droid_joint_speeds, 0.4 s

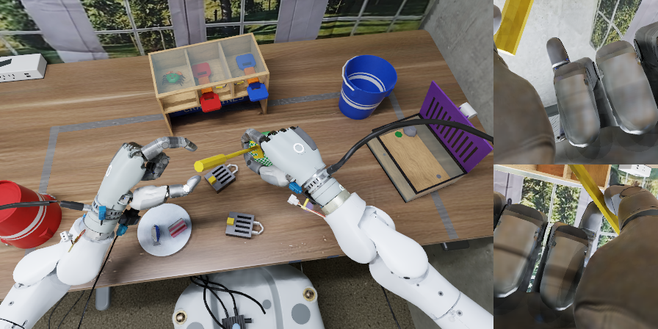R joints -71 -42 -20 -123 -48 -2 -11, 491 -41 197, 54 51 -67, -79 3 -61, 6, tips -50 -153 229, -48 -166 229, -23 -143 136, -2 -144 133, 17 -150 125. L joints 52 48 30 -91 24 -54 35, 425 58 288, 16 -96 -25, 83 -1 55, 42, tips -81 138 220, -81 189 222, -45 148 126, -24 151 123, -4 157 116. Camera 158 3 772, 46 -6 -89, -15 -99 -1

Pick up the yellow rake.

[0.23, -0.44, 0.17, -0.10, 0.04, 0.21, 0.49, 1.00, 0.000, 0.000, 0.000, 0.000, 0.000, 0.000, 0.000, 0.000, 0.000, 0.000, 0.000, 0.000, 0.000, 0.000, 0.000, -0.24, -0.05, -0.11, 0.13, 0.74, -0.21, 0.21, 0.54, 0.000, 0.000, 0.000, 0.000, 0.000, 0.000, 0.000, 0.000, 0.000, 0.000, 0.000, 0.000, 0.000, 0.000, 0.000]
